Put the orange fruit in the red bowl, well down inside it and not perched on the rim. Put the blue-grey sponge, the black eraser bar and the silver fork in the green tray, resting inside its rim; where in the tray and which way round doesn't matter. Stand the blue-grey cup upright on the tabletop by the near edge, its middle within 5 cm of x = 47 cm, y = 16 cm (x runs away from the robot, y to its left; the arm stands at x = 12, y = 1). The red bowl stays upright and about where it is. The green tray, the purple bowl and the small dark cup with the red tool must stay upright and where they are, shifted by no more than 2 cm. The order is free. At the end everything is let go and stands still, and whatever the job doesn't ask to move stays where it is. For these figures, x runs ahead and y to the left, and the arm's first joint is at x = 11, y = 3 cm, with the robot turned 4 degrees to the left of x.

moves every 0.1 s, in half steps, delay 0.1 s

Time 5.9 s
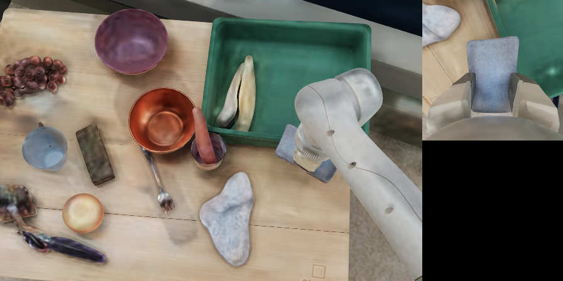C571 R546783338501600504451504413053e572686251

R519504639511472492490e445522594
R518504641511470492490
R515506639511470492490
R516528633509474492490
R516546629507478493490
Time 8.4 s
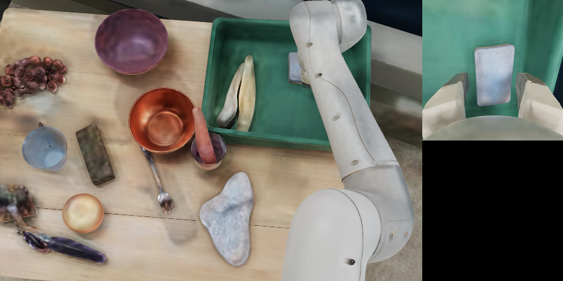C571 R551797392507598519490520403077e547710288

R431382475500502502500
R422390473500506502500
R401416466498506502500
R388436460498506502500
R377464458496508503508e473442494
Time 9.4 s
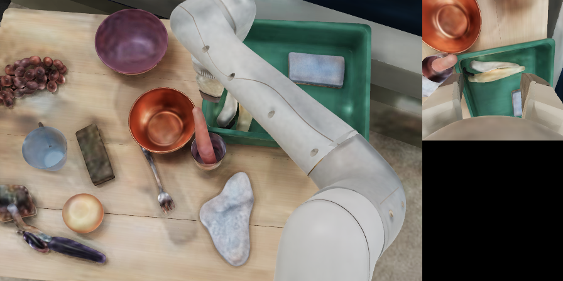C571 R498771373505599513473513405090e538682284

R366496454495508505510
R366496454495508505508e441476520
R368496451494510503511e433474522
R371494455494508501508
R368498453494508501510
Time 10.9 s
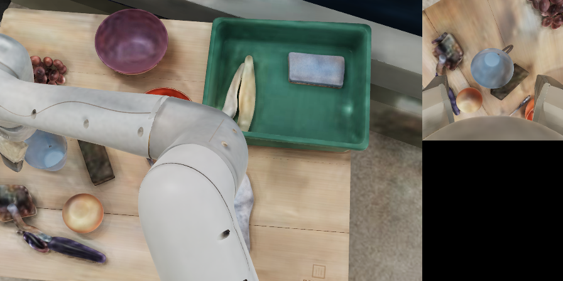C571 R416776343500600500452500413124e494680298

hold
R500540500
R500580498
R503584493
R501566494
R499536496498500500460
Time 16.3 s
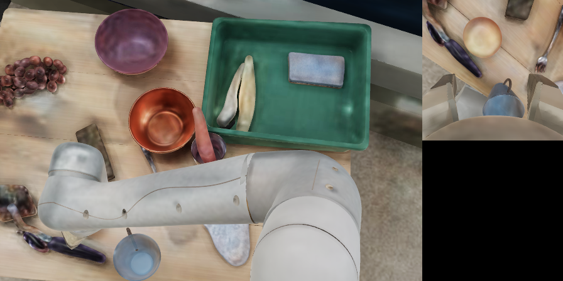C571 R447783304500600500417500444106e526666279

R436516541500532500500
R467512520500516500500
R489504504
hold
hold
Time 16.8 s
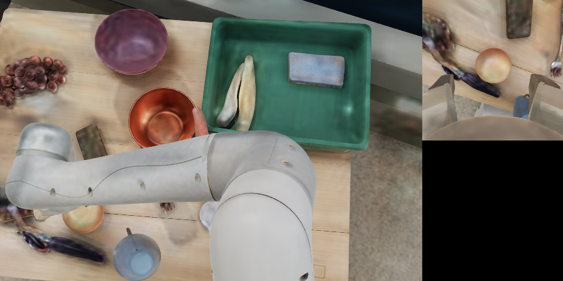C571 R434785312500600501404500471111e515671287

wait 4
R500526502
R500556502
R499576496
R499580492
R499562492
R501544492
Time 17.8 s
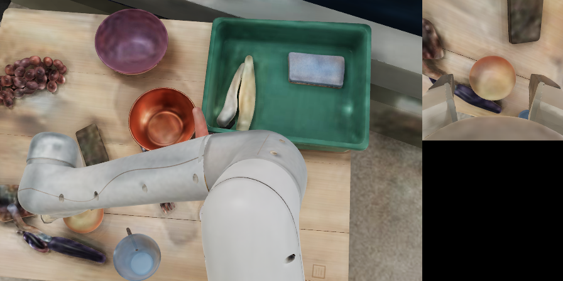C571 R434799314500600501404500472111e513678292

R499524494498500500460
R499514494498500500460
R497506496500498500460
R500502498500498500460
R499502496500498500460
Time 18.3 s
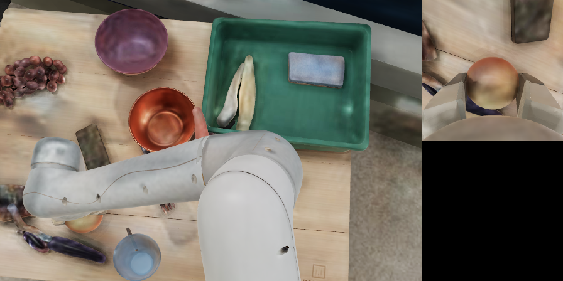C571 R434804313500600501404500472072e512681294

R499502496498500500460
R500478498498500500460
R500454498
R504424513
R512410522
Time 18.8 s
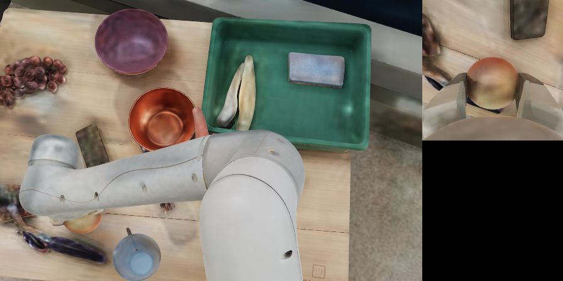C571 R435798312500600499404500471072e513678292

R517420530
R519438529
R511466518
R503486508
hold
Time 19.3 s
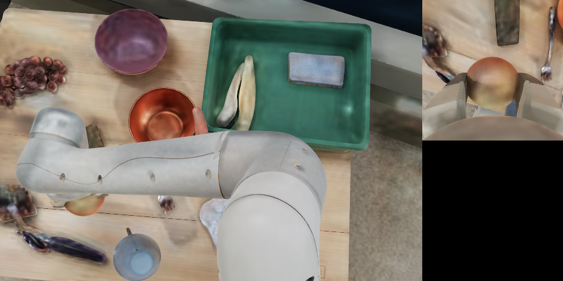C571 R438784318500600500404500472071e517671287

hold
R525492530500490500490
R548486559500478500490
R576484589502468500490
R586484601500454500490
R593484606500450500490
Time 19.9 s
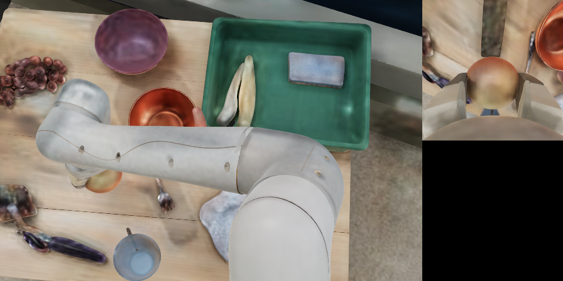C571 R446782328500600501411500454071e522672286

R591484604500448500490
R588502603500450500490
R584522601500456500490
R560566569498472500490
R535598541498488500490
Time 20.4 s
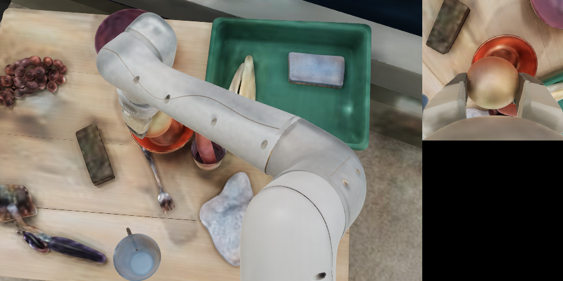C571 R470782357500600501446501416071e527680289

R513590514498494500490
R502562502
R498530498
R500514498
R498506500500500500514
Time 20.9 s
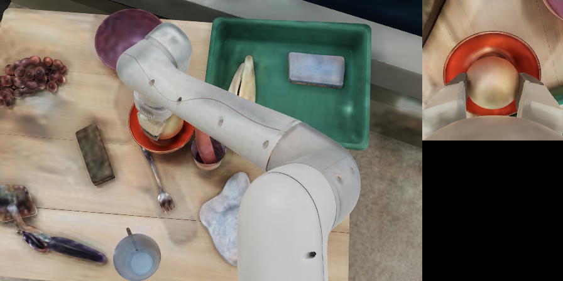C571 R474797360499600500449500414071e527689293

R498506500500500498508
R498504500500500498506
hold
hold
hold
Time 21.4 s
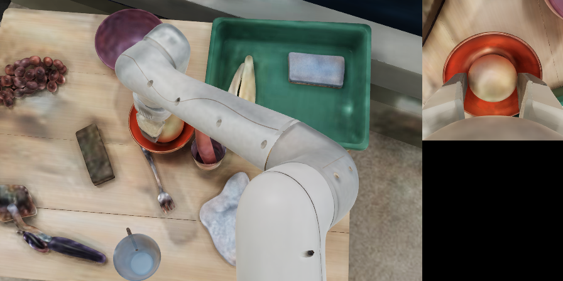C571 R473798360500600500449500414080e526689293

R478468490500502500500
R456434481500504500500
R411426466502530502500
R383438453502558502500
R365472444500566502500
R362498442500570500500
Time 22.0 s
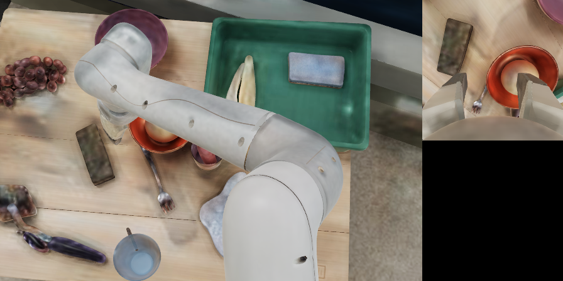C571 R456786353500600500423500436080e520682293

R399530454500546500500
R434546471500524500500
R475536484498512500500
R490514491
hold
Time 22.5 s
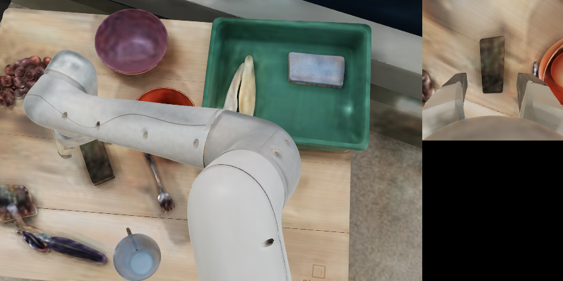C571 R438792345500600500407500464080e510684297

hold
R500540498
R500580498
R503586493
R501568494
R499538496500498498460
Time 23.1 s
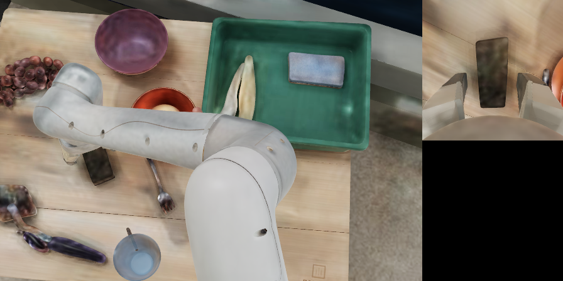C571 R438804345499600500407499464080e509689299

R499518496500500498460
R498504498500500500460
R500502500500500500460
R500502500500500500460
R500502500500500500460
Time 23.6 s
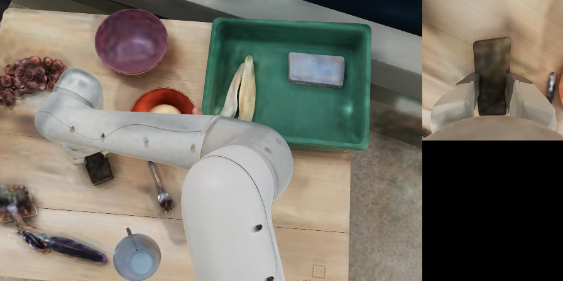C571 R437808345500600500407500464041e508692300

R502480500500500500460
R502456500
R511426504
R520412509
R529422513
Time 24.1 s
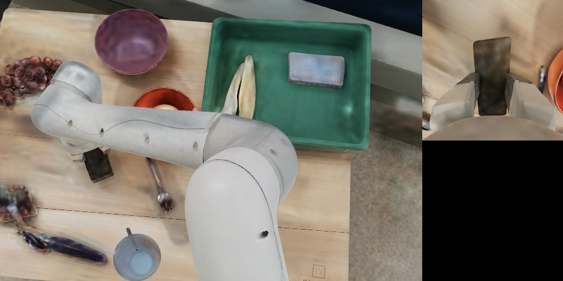C571 R439799344500600500407500464041e510687298

R531438515
R520466509
R505486505
R498496500
R498496500
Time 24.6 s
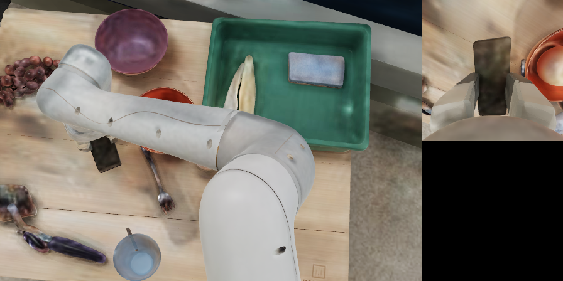C571 R444789346500600500407500464041e514681294

R498496500
R498496500
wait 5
R519468505500494500490
R538436508500488500490
R566412519502484500490
R585406522502478500490
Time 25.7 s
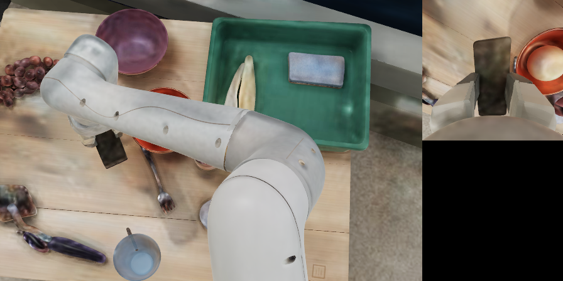C571 R449781347500600500410500457041e518678291

R608424528502476502490
R623448530502474502490
R637480530500472500490
R637498530500470498490
R639510529500468498490
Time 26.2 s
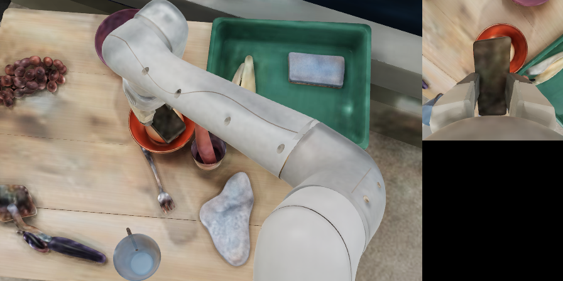C571 R473766353499600500424500436041e531672282

R638512527500466500490
R638512527500468500490
R638514525500468500490e536510486
R636514526498468500490e531512491
R638512527500468498490
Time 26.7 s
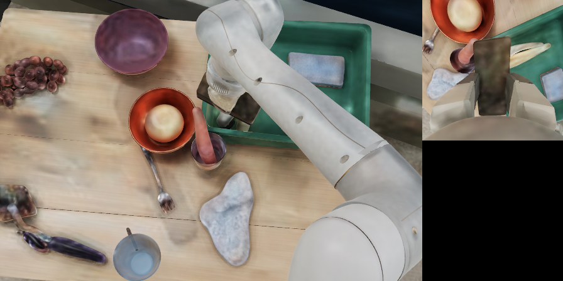C571 R507768360499600500450500413041e543675277

R635516528500470498490
R634516526500472498490
R626538523500474500490
R619560522498478500490
R585598512498484498490e510560525
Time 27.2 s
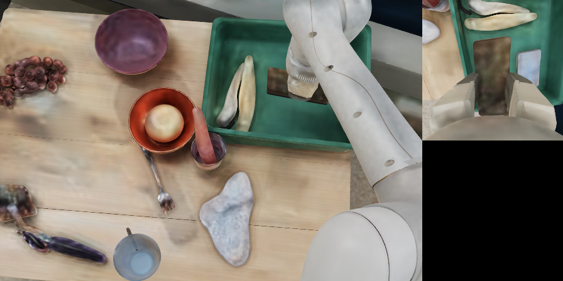C571 R543772369499600501481501402041e550684278

R552626507498488498490e506562525
R522630498496492499490
R504626497
R497592496
R497564496
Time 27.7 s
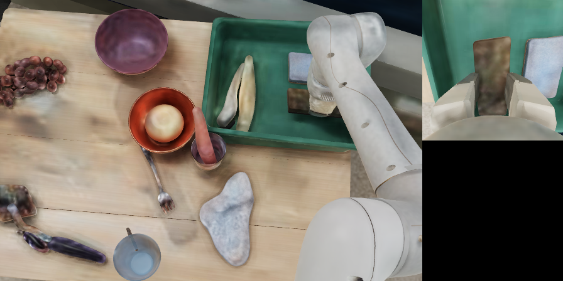C571 R553800370499600500489500401041e552699283

R498532500
R498516498
R500506502502498500517
R500506500500498500517
R500506498500500498514
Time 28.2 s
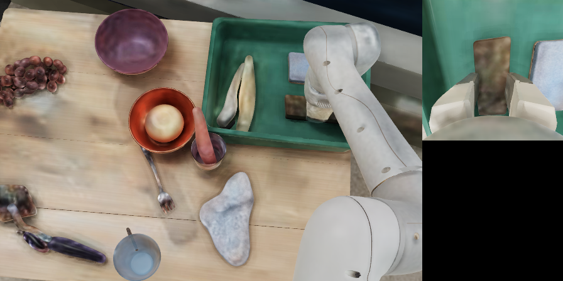C571 R553806371499600500489500401042e552702284

R500504498
R500504498
hold
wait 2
R498464498
R493426497
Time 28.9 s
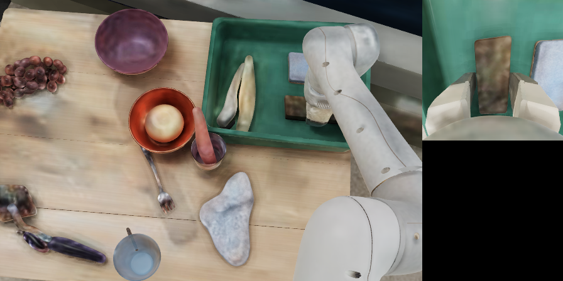C571 R553806370500600500489500401056e552701283

R461404486500512502500
R430404469500524502500
R401430456500528500500
R390456450502532500500
R381474443502536500495
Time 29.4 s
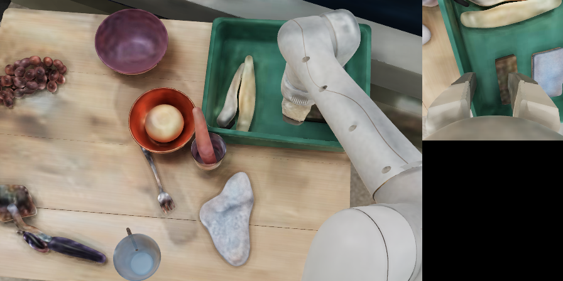C571 R540788364500600500473500404056e552686278

R383476443500540500495
R381478443500542500493
R375480446500542500495
R375480444500540500494
R375482444502540500500
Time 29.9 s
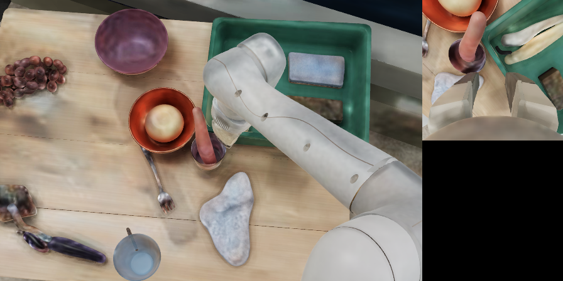C571 R507783348500600500433499426048e546672273

R375484444502538500494
R373484444500536500500
R382516449500530500500
R393546453500524500500
R436566468498514500500e474534539
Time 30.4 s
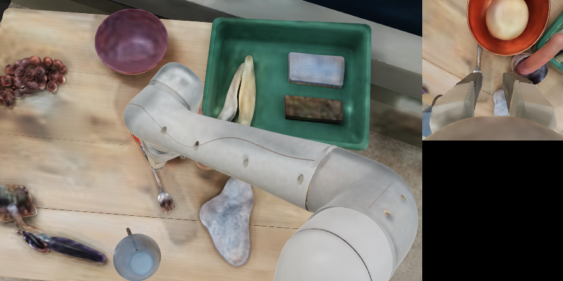C571 R477783334500600501411500455041e536667276

R473572484498506500500e490544534
R496548490
R499518494
hold
hold
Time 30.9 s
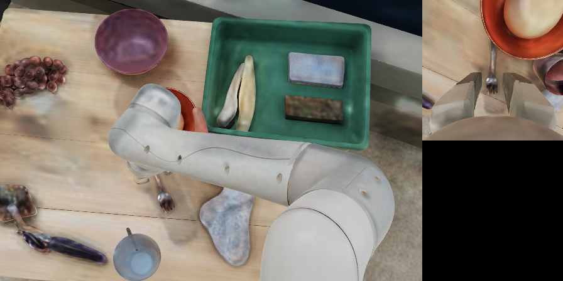C571 R471794331499600500408500460041e533672281

R500532500
R500564500
R501570494
R499560494
R499544496
R499532496
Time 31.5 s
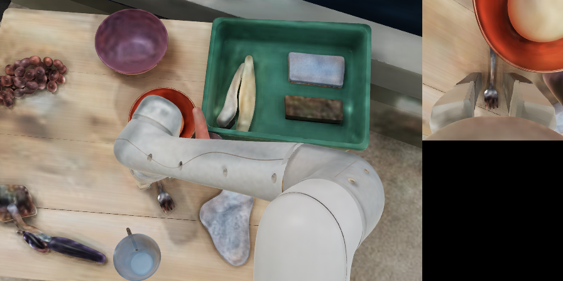C571 R471806332499600500408500460041e532679286

R500518498
R500510498
R500504500500500500460
R500506500500500500460
R500506498500500500474
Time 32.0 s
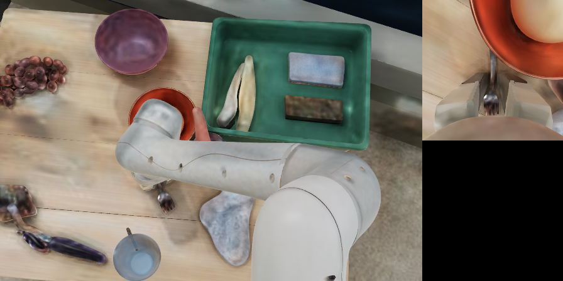C571 R471810332499600500408500460017e531681287

R500502498500500498494
R478492490500498498495
R454480479500498500495
R448442480
R459410485
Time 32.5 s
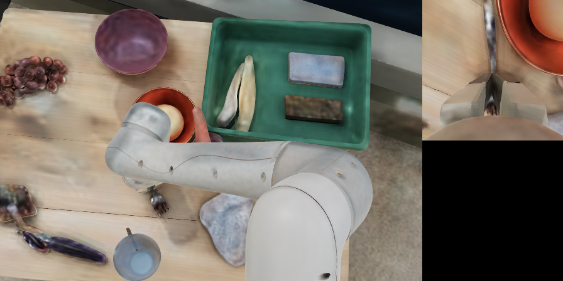C571 R467809330500600500408500460006e529680288

R477410496
R490424500
R498458502
R499482504
R500496502
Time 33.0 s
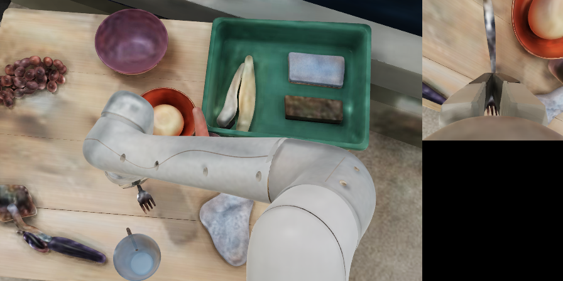C571 R462791327500600500409500459006e529670282

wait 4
R514464512
R530432523
R554408546502506500495
R570400555502510500495
R591424572502516500495
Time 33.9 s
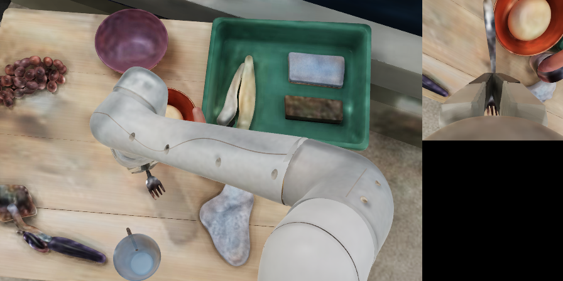C571 R469777333500600499408500460006e532666277

R603450580502520500495
R611488581500524500495
R613512582500526500495
R615526580500528500495
R613528580500528500495
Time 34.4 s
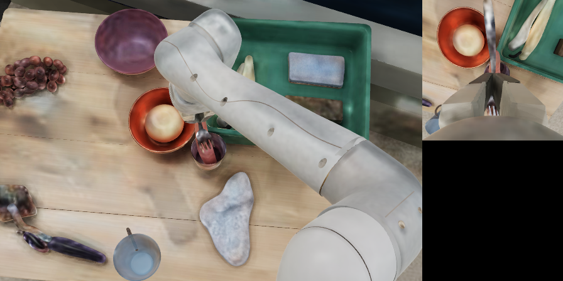C571 R495769354500600501402500478006e539668275

R611528579498526500495
R611530579498526500495
R606540577500526498495
R600550576500524498495
R577584562498518500495
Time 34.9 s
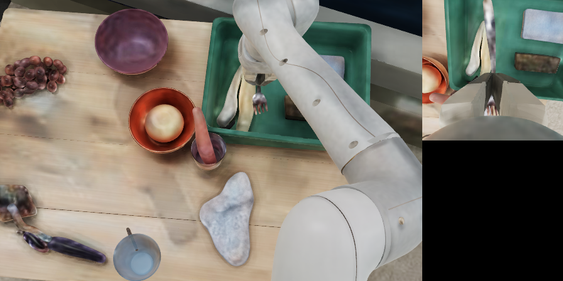C571 R521774372500600501400500500006e541680282

R559614547498516500495
R530632521498508498495
R509630507
R500598498
R500566498
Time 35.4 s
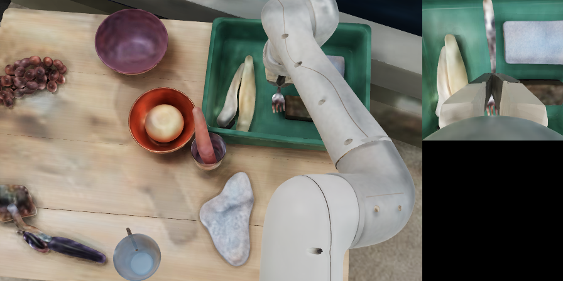C571 R534801383500600501401500511006e540702292

R500532500
R500516500
R498506500500500500514
R498506500500500500512
R498506500500500500509
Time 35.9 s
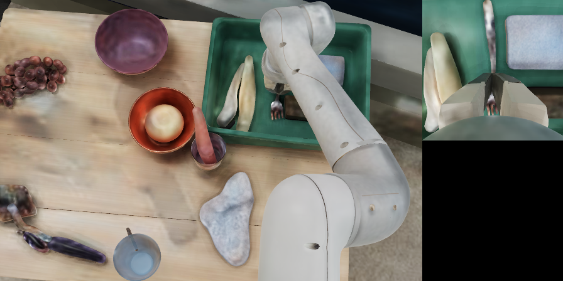C571 R534807382500600501401500511009e540706293

R500504500
hold
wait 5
R514466487
R530432473
R554398458
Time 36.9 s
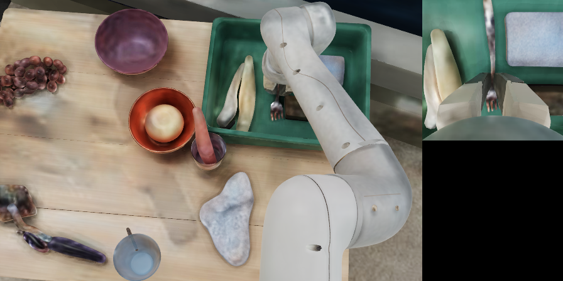C571 R534807381500600500401500511017e541705293

R564384447
R575386439500502500518
R580394434500502500518
R582412431502502500540
R580424432502500500532
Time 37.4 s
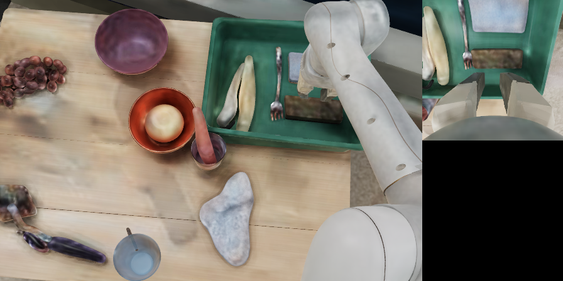C571 R551779366500600500401500511040e553685276

R579430430500500500540
R579432428500502500533
R572440435500502500535
R563446443500502500520
R535470468500502500509
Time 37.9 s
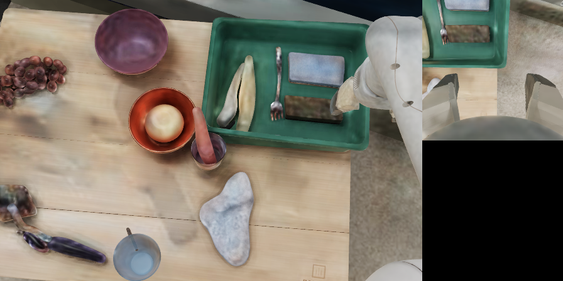C571 R569763350500600500401500510105e562674259

R514488487
R499500496
R499500496
R499500496
hold
hold
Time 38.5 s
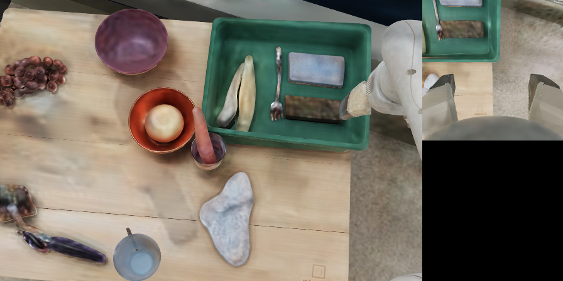C571 R572761348500600500401500511110e564672256

hold
hold
hold
hold
hold
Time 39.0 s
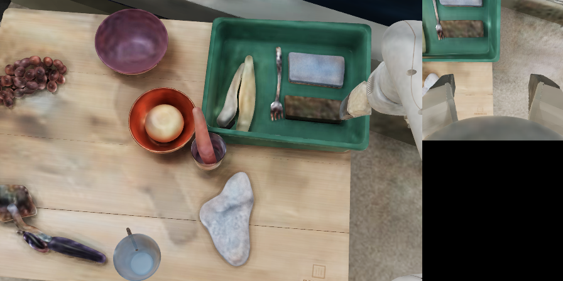C571 R572761347500600500401500511110e564672256

hold
hold
hold
hold
hold
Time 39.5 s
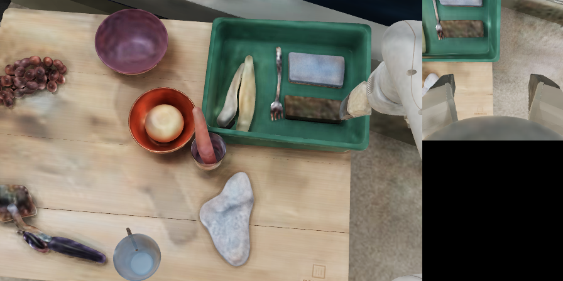C571 R572761347500600500401500511110e564672256

done
